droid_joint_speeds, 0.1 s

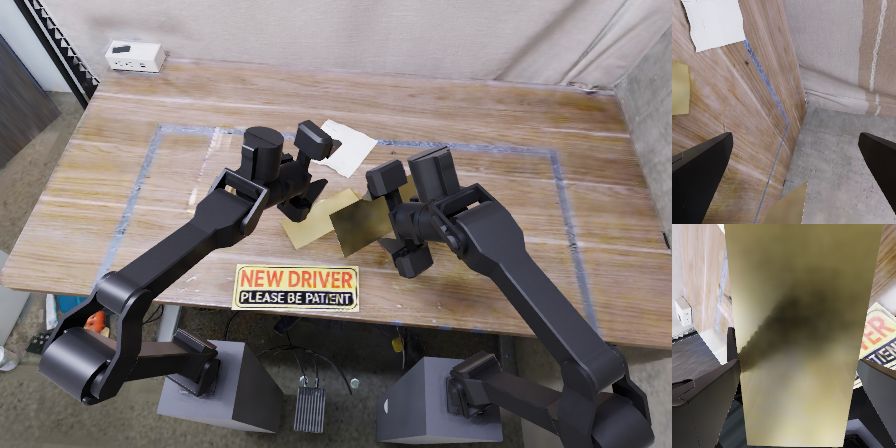R joints 31 67 63 -45 -13 89, 254 -54 216, 42 51 -75, -65 -40 -65, 77. L joints -25 75 51 0 15 -84, 356 33 226, 69 -60 -40, 31 -25 92, 86. Camera -103 3 838, 48 1 -88, 7 -100 2

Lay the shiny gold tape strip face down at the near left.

[0.44, -0.54, -0.05, 0.18, -0.19, 0.10, 0.17, -0.27, -0.73, -0.93, 1.05, 0.28, -1.10, 0.00]
